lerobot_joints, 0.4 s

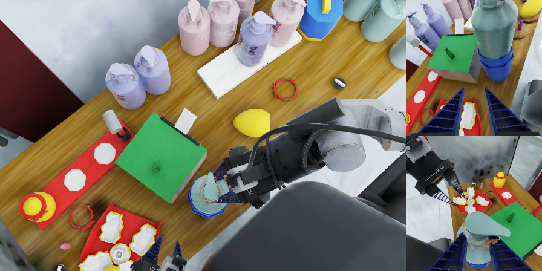R joints 13 -59 25 -140 -69 35 -134, 206 -54 269, 28 82 -50, 95 -32 1, 32. L joints 10 66 -53 -135 -20 20 66, 194 80 201, 48 -66 -57, -87 -41 -26, 35. Camera 173 -1 1135, 15 -14 -98, -68 -73 0
{"right_j1.pos": 13.1, "right_j2.pos": -58.7, "right_j3.pos": 25.4, "right_j4.pos": -139.7, "right_j5.pos": -69.0, "right_j6.pos": 35.4, "right_j7.pos": -133.8, "right_grip.pos": 31, "left_j1.pos": 10.1, "left_j2.pos": 65.8, "left_j3.pos": -53.0, "left_j4.pos": -135.4, "left_j5.pos": -19.7, "left_j6.pos": 20.4, "left_j7.pos": 66.3, "left_grip.pos": 34}

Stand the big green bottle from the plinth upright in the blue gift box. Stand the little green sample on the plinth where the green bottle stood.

{"right_j1.pos": 22.3, "right_j2.pos": -47.0, "right_j3.pos": 29.4, "right_j4.pos": -133.3, "right_j5.pos": -54.5, "right_j6.pos": 29.2, "right_j7.pos": -133.4, "right_grip.pos": 19, "left_j1.pos": 10.1, "left_j2.pos": 65.8, "left_j3.pos": -53.0, "left_j4.pos": -135.4, "left_j5.pos": -19.7, "left_j6.pos": 20.4, "left_j7.pos": 66.3, "left_grip.pos": 35}
